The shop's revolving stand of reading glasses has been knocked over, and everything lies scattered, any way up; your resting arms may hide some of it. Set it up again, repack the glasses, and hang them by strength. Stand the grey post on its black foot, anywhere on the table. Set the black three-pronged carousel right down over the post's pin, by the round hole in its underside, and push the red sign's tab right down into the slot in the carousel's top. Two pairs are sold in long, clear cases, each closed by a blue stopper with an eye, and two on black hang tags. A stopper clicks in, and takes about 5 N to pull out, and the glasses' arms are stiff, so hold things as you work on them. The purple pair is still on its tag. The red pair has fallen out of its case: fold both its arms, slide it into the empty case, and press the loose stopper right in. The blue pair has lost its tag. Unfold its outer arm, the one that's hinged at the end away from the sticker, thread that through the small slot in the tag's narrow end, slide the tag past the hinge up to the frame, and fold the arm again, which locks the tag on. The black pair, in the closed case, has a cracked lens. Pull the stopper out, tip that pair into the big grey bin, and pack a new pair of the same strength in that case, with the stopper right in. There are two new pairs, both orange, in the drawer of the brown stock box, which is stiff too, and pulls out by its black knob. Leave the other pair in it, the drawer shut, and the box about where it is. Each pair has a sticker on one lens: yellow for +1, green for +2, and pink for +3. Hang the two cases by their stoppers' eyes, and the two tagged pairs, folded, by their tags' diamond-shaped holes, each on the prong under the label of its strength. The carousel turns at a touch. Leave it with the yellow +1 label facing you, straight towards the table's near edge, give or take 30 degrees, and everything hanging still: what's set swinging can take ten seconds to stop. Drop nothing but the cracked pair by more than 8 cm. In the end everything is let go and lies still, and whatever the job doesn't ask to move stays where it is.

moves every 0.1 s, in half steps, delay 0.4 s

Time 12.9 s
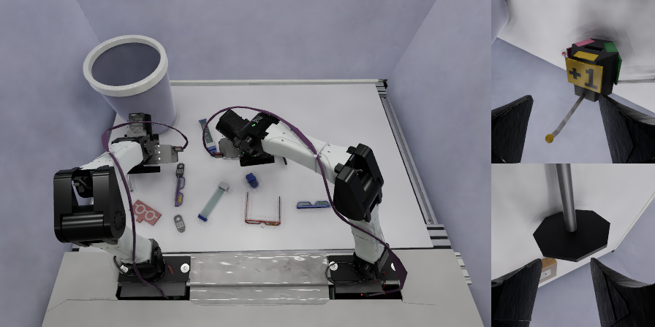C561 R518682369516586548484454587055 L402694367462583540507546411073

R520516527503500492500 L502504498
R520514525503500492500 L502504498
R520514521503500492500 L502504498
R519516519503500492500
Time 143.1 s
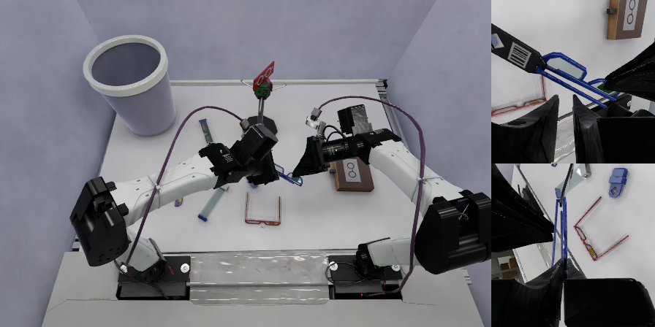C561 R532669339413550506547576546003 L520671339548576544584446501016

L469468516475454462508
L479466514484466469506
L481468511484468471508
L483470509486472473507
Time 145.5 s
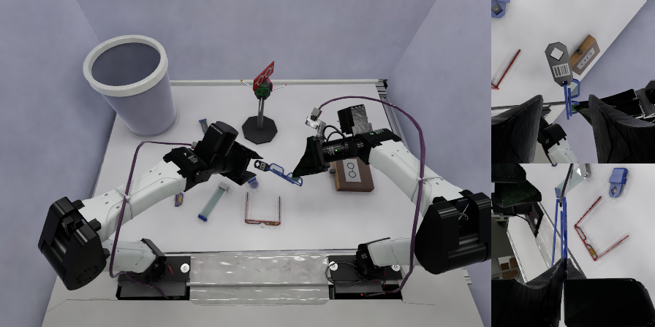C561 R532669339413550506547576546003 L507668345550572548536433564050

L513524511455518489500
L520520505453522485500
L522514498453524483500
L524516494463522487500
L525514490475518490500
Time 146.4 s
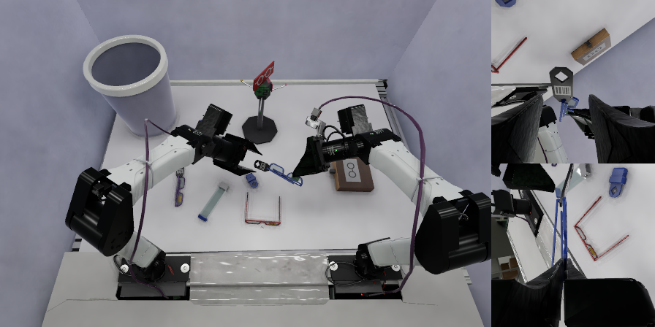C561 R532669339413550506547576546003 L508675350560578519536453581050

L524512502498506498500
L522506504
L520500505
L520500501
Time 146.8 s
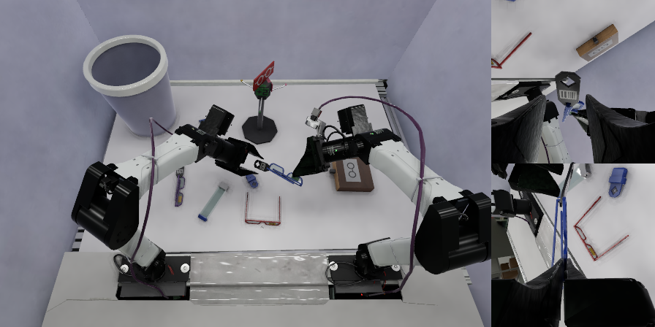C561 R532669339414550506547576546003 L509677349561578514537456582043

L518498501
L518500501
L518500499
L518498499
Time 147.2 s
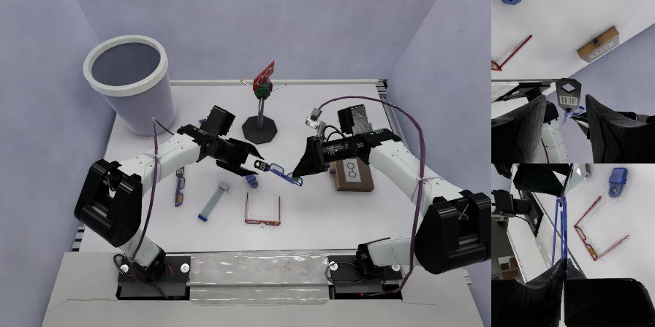C561 R532669339414550506547576546003 L509678349561578514537456582043

L512494501
L506492502
L502494502
hold
hold
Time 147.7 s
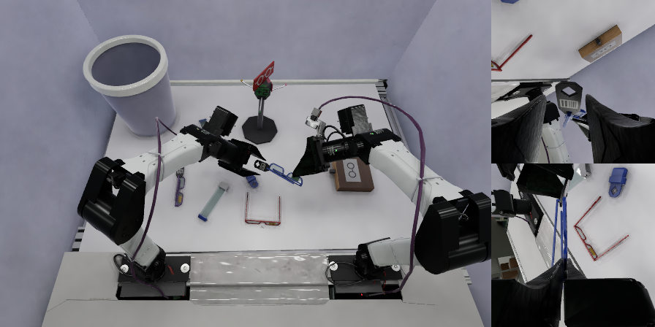C561 R532669339414550506547576546003 L511679349561578513539456581043

hold
L498500500500500500460
L498500500500500500460
L498500500500500500471
L498500500500500500476
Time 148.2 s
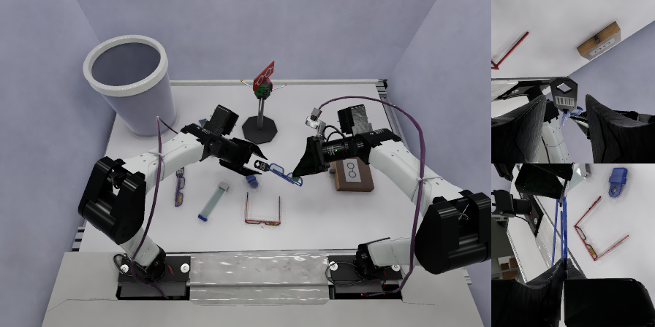C561 R532669339414550506547576546003 L511678349562577513539456581043

L498502500500500500476
L498500500500500500476
hold
hold
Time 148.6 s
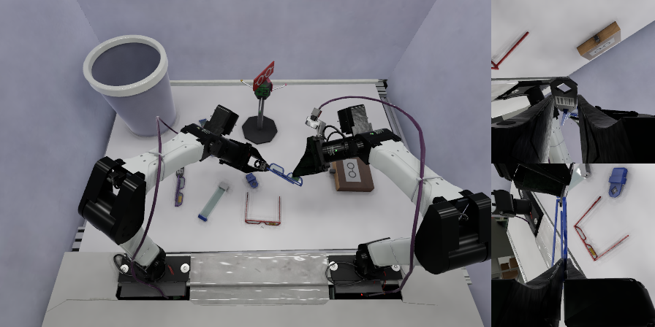C561 R532669339414550506547576546003 L511678349562577513539456581025

hold
hold
R500500500500500500523
R500500500500500500523
R500500500500500500521
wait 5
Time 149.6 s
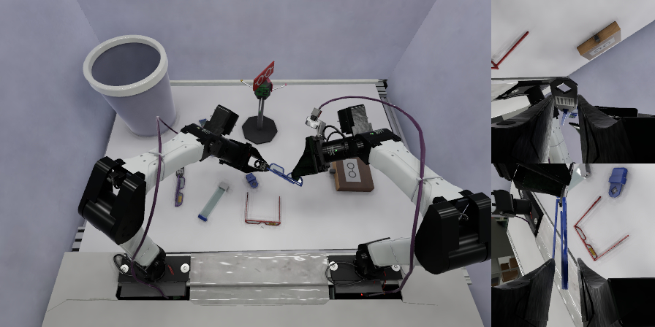C561 R532669339414550506547576546025 L511678349562577513539456581025

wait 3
R495498492500508506510
R491496485501514510510
R493496484503514510508
R489490491505512510505
R486490499507510510505
R488502497505508508500
R489508493502506506500
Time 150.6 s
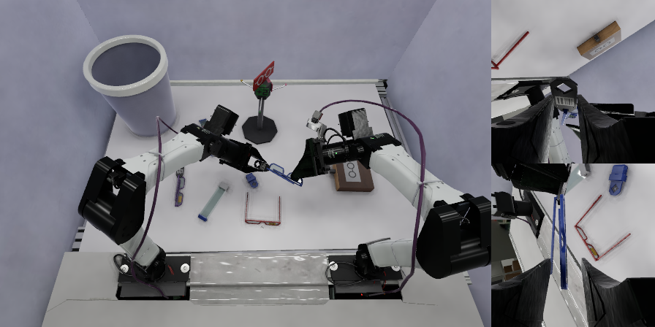C561 R533670336413548509547578542035 L511678349562577513539455581025

R490504495504504504500
R488504495506502504500
R490504497506502502500
R494502498506502502500
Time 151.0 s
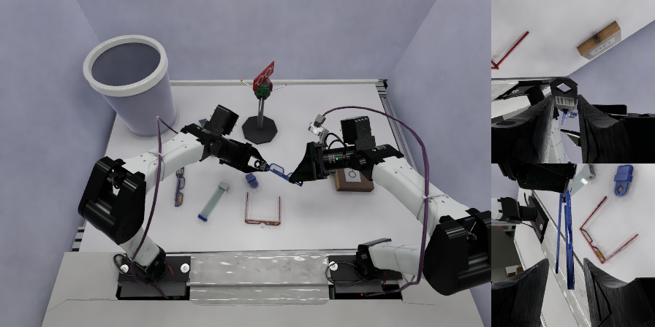C561 R531670335412546512546579541039 L511678349562577513539455581025

R496500502506502502500
R498498502506502502500
hold
R500500500504502502471
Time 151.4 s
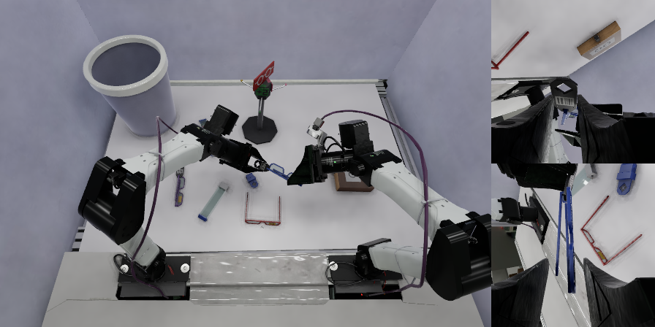C561 R530671334412545512546579541039 L511678349562577513539455581025

R498500500504502502471
R498500502502500502478
hold
hold
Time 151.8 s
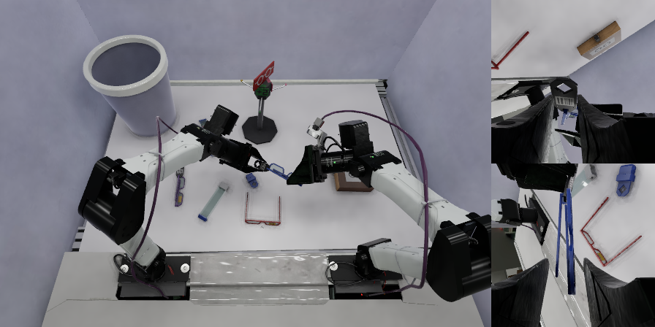C561 R530671334411544514546579542032 L511678349562577513539455581025

hold
R498498502502500500507
hold
hold
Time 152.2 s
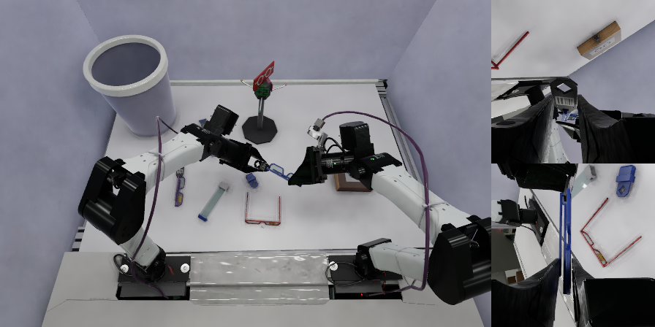C561 R530671334411544514546578542013 L511678349562577513539455581025

hold
R500498502500500500523
R500498502500500500523
R500498500500500500518
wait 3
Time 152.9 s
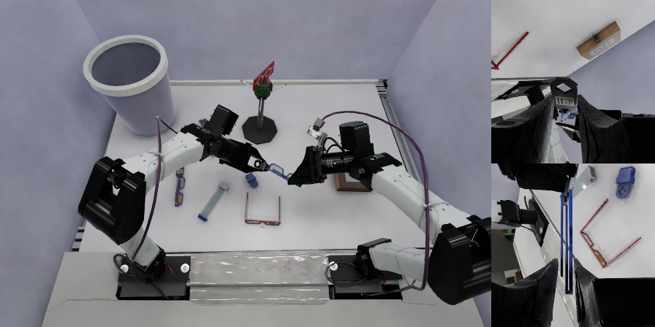C561 R530671335411544515546578543034 L511678349562577513539455581025

hold
hold
hold
hold
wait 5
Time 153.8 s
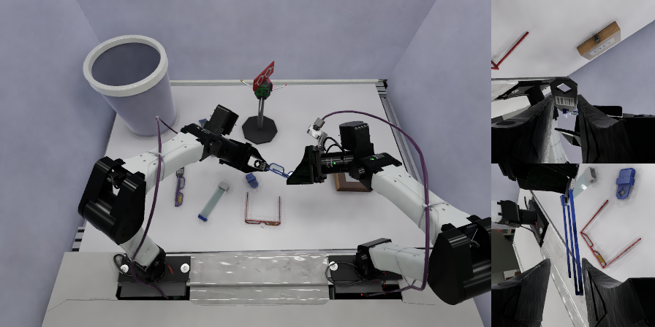C561 R530671334411544515546578542035 L511678349562577513539455581025

hold
R509486515
R518474529
R525462540
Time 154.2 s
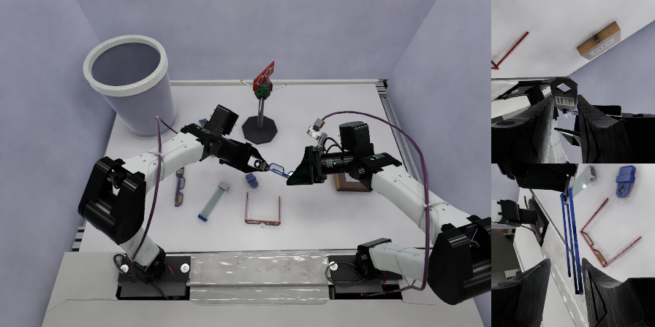C561 R530671334411544514546578542035 L511678349562577513539455581025

R531458544
R533462538
R530464532500494502500
R521476517500492502500
R512488503500492502500
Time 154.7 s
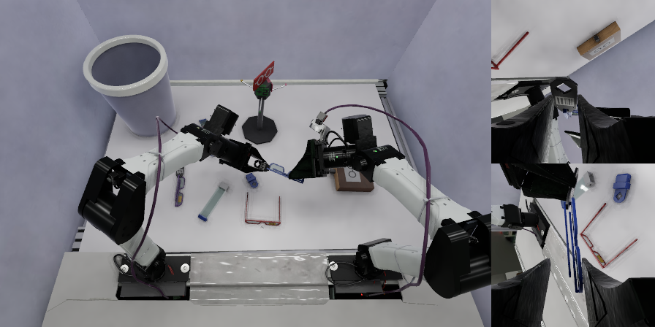C561 R532666340412545516547578541035 L511678349562577513539455581025

R505496492498492504500 L499498510513502511490
R504498494500494504500 L499496518526504520490
R502496500500496504500 L498492528538506527490
R502496502 L501482536546508531490
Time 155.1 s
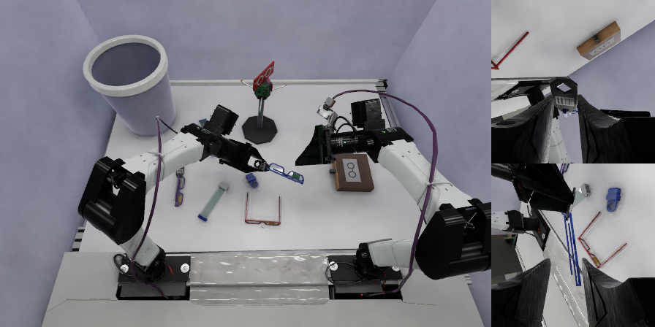C561 R535662345412545516548578541035 L511678349562577513539455581025

R502496502 L501474544550508532490
R502496502 L497472548553506534490
L495472548555506534490
L493474549555506536490
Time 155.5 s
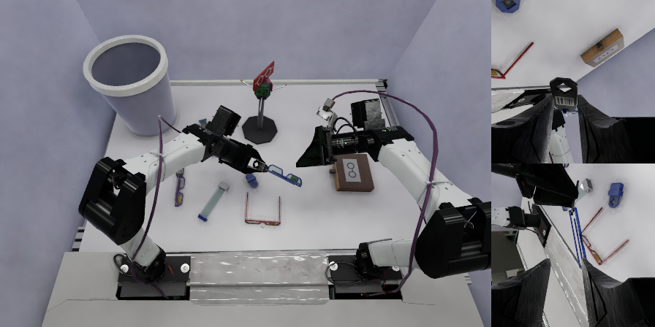C561 R536662343412545514547578541035 L511680350556581518544453576025

L494470551555504536490
L496462554559504534490
L498456558560504532490
L498456560560504532490
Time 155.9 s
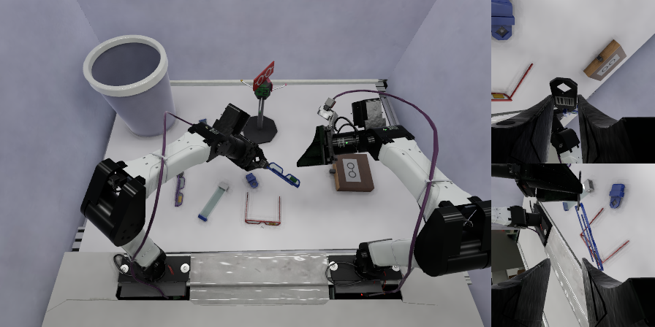C561 R536661344411544514545579542035 L511679354543584533557446562025

L501450564562504530490
L501448566562504530490
L501446566564504529490
L501448564564504529490
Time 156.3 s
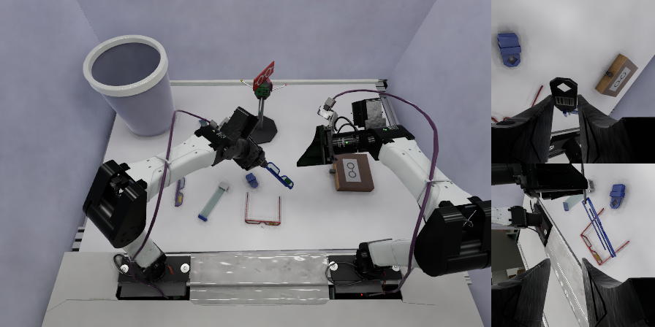C561 R536661344411544513545579542035 L510679357533583546568446549025

L498452562562504532490
L496458556562502532490
L494464555561502534490
L494466553561500534490
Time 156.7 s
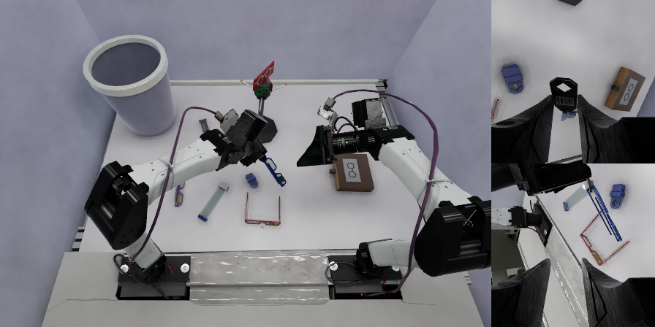C561 R536661344411544513545579542035 L510677362524575562578447533025

L494460553560500532490
L496460554560500532490
L496462552558500532490
L496462552558500532490
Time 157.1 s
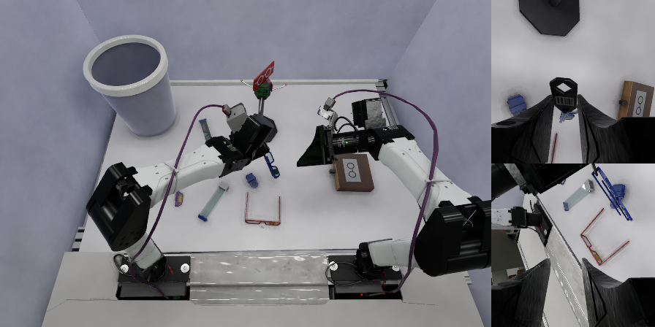C561 R536661344411544513545579542035 L510674368517560578588455514025

L498468550558500532490
L499472546556500532490
L501474542554500530490
L503468538550500524490
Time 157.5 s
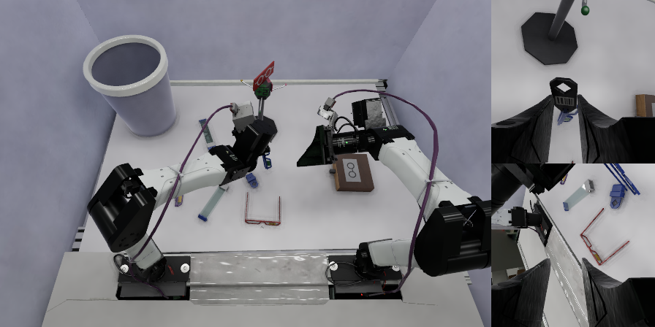C561 R536661344411544513545579542035 L509671373514544589594465502025

L502464532545498519490
L500464530543498517490
L500468526541498517490
L498474524539498517490
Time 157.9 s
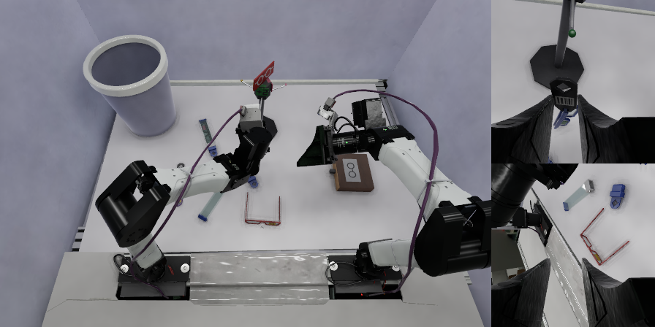C561 R536661344411544513545579542035 L509670379513524596598484491025

L497480518529496512490
L495482512520496505490
L495484508514496499490
L494488506510496497490
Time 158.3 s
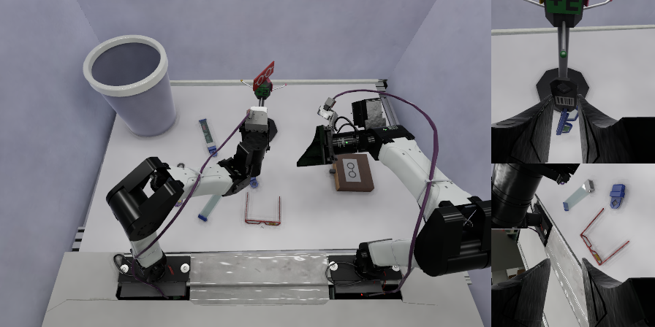C561 R536661344411544513545579542035 L510667382514510599599495487025

L496496504508496497490
L496500502506496498490
L496504502
L494506502
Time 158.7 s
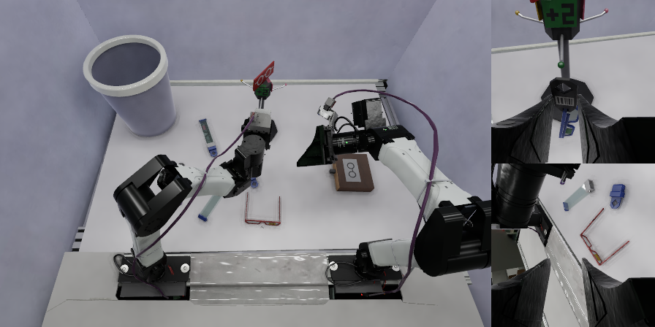C561 R536661344411544513545579542035 L510665383514502599599501486025

L496504502
hold
hold
hold
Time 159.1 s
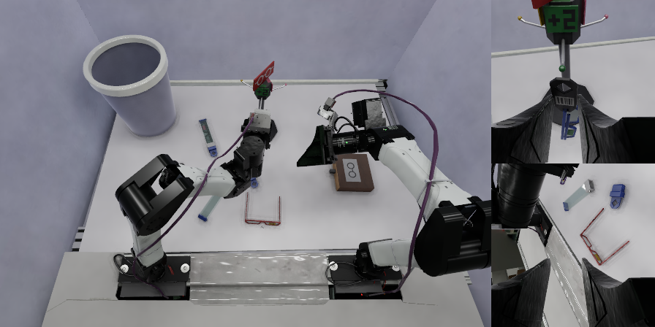C561 R536661344411544513545579542035 L510664383514499599599500486025

hold
hold
hold
hold
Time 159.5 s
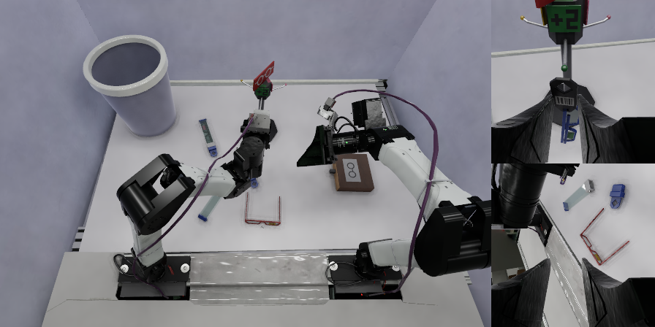C561 R536661344411544513545579542035 L509664384512499599599500488025

hold
hold
hold
hold
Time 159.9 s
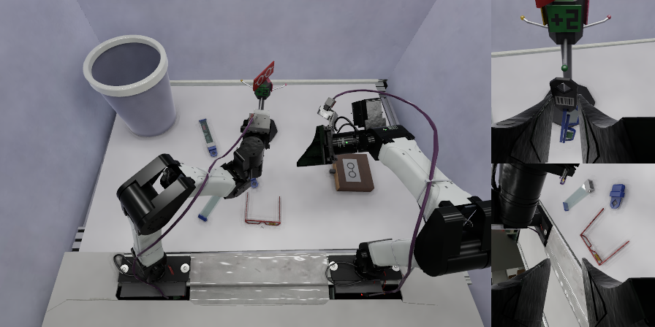C561 R536661344411544514545579542035 L509664384512499599599500488025

hold
hold
hold
hold
hold
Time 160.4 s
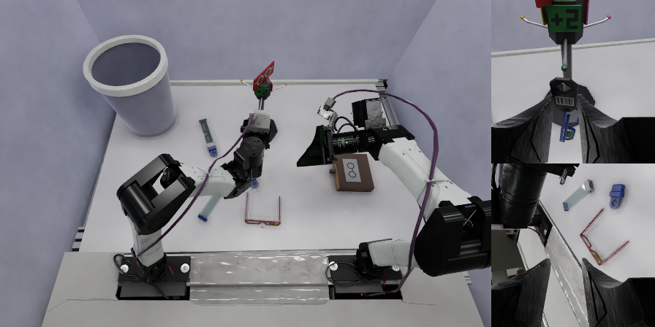C561 R536661344411544514545579542035 L509664384512499599599500488025

hold
hold
hold
hold
hold
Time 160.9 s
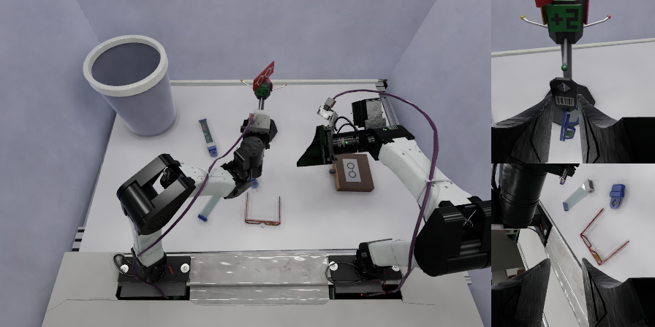C561 R536661344411544514545579542035 L509665384512499599599500488025

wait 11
L500498506
L501496512498498500490
L501496514
L503492518498496502490
L502490522
L500490522
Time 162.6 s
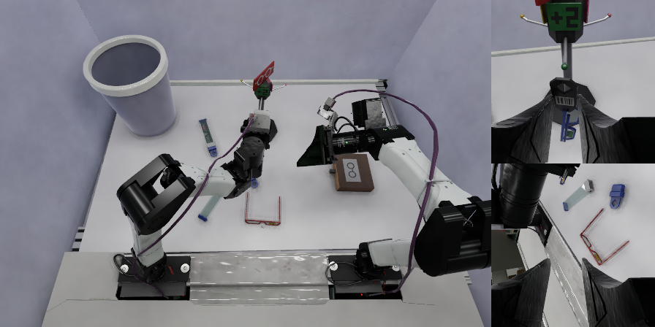C561 R536661344411544514545579542035 L509665384512500599599501488025

L497492518
L497492512
L499492508
L501490508
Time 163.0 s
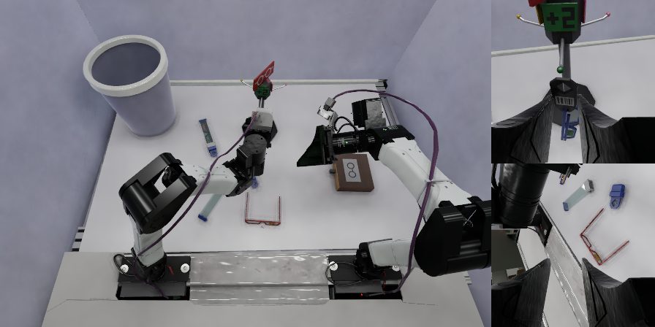C561 R536661344411544514545579542035 L510665385512501599599502488025

L501490508
L499490508
L498494504
hold
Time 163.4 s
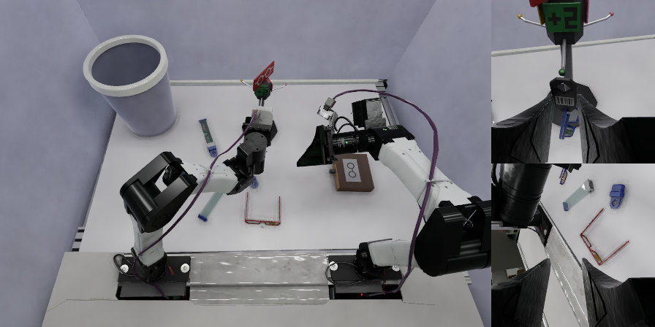C561 R536661344411544514545579542035 L510665386511501599599502489025

hold
hold
hold
hold
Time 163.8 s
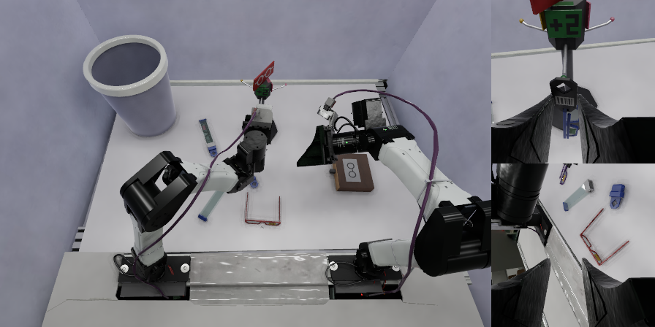C561 R536661344411544514545579542035 L510664387511501599599502489025

hold
hold
hold
hold
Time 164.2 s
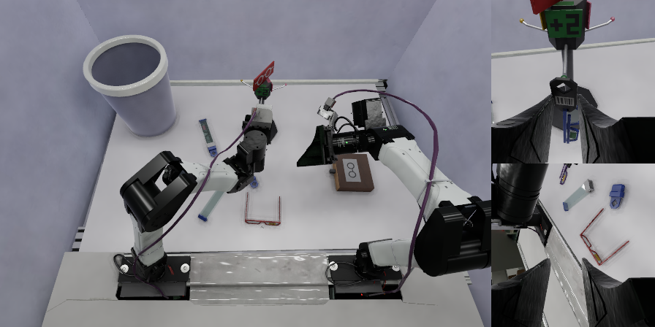C561 R536661344411544514545579542035 L510664387511501599599502489025

hold
hold
hold
hold
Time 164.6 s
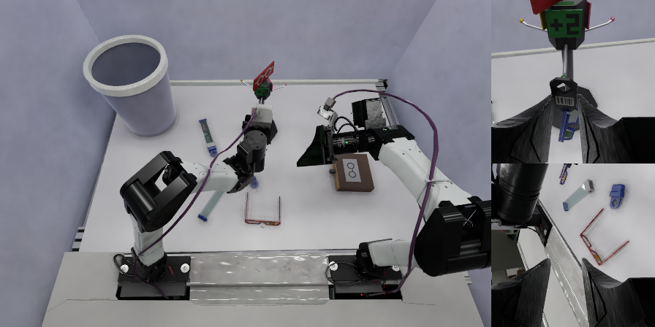C561 R536661344411544514545579542035 L510664387511501599599502489025

hold
hold
hold
hold
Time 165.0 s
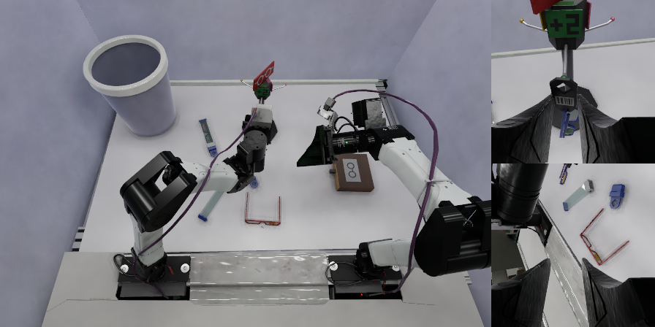C561 R536661344411544514545579542035 L510664387511501599599502489025

hold
L500500504
L501498508498498500490
L501498510
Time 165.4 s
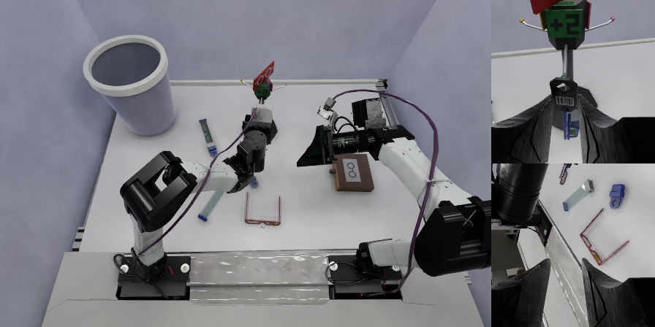C561 R536661344411544514545579542035 L510664387511501599599502489025

L501498512
L499504512
L497508514
L495510512
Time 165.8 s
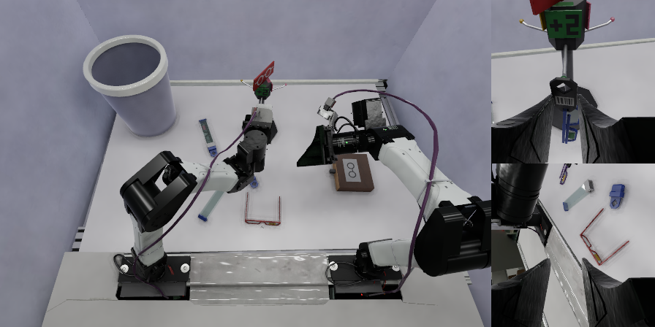C561 R536661344411544514545579542035 L510664387511501599599502489025

L497508510
L498506506
L498504504
L498504504
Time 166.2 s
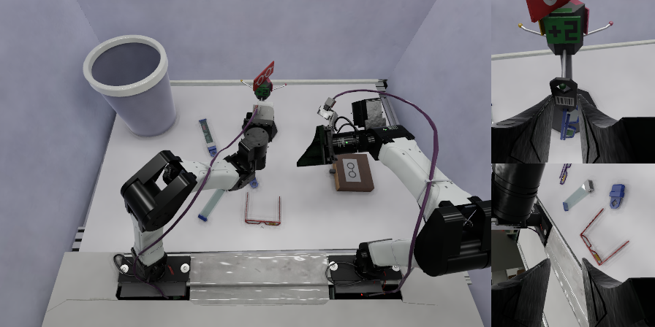C561 R536661344411544514545579542035 L510663389510501599599502490025

L498504504
L500504504
L500504504
hold
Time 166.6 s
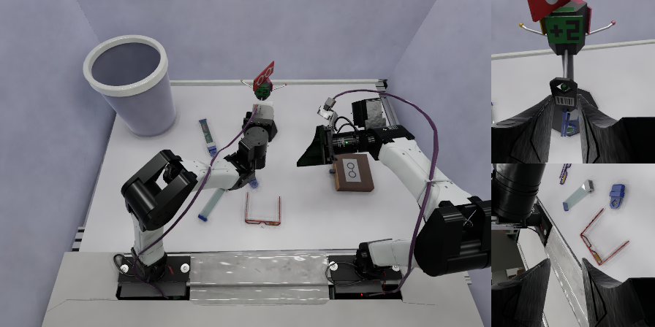C561 R536661344411544514545579542035 L510663389510501600600502490025

hold
hold
hold
hold
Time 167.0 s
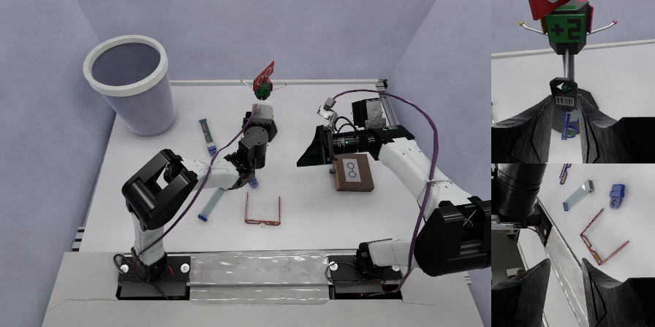C561 R536661344411544514545579542035 L510664390510502600600502490025

hold
hold
hold
hold
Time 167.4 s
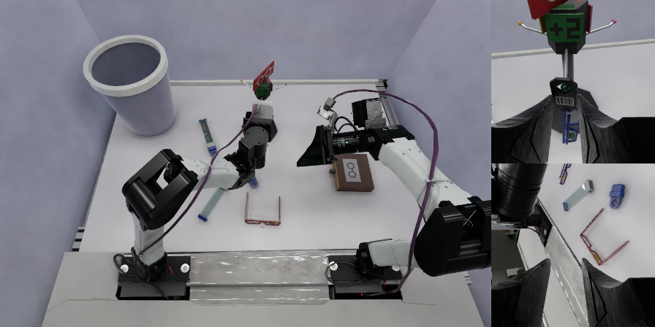C561 R536661344411544514545579542035 L510664390510502599599502490025

hold
hold
hold
hold
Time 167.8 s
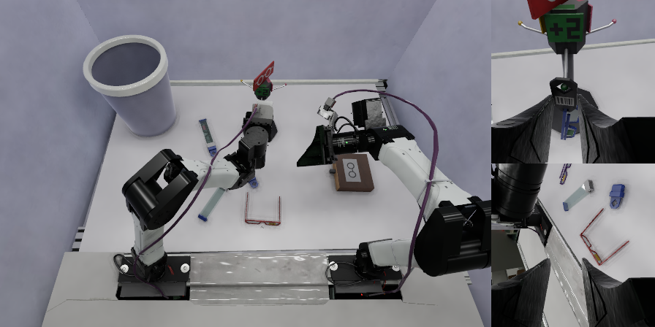C561 R536661344411544514545579542035 L510664390510502599599502490025

hold
hold
hold
hold
